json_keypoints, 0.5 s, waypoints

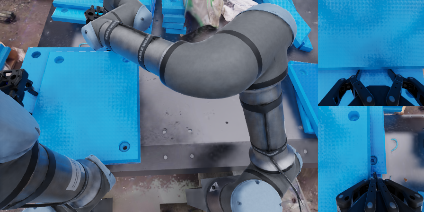R 661 140 90, -3 26 -97, 100 -5 -4, 0. L 402 417 88, -5 -25 -97, -100 4 4, 87. Camera 61 6 753, 41 -9 -91, -10 -99 5
{"right": {"points": [664.5, 108.9, 205.6, 651.3, 140.2, 90.0, 671.5, 139.2, 89.2]}, "left": {"points": [408.2, 447.6, 204.4, 348.5, 419.5, 90.7, 455.7, 415.2, 86.2]}}

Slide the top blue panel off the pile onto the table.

{"right": {"points": [651.3, 73.4, 205.1, 637.9, 106.3, 90.1, 657.9, 105.4, 89.2]}, "left": {"points": [394.5, 409.6, 204.2, 334.7, 380.6, 90.8, 441.7, 376.5, 86.1]}}
